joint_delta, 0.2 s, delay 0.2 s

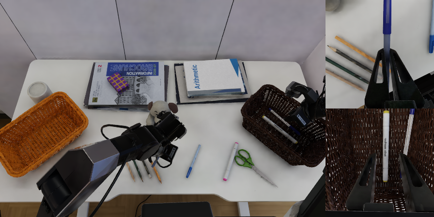R joints -23 125 -97 53 20 -64, 385 -439 119, 27 25 -93, 68 -74 0, 32. L joints -50 123 -86 32 5 -22, 283 -1 101, 31 -21 -93, -49 -87 3, 8. Camera -1 19 873, 49 -2 -87, -2 -100 2

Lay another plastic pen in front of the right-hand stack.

R500500500500500500501 L394702216578545371492
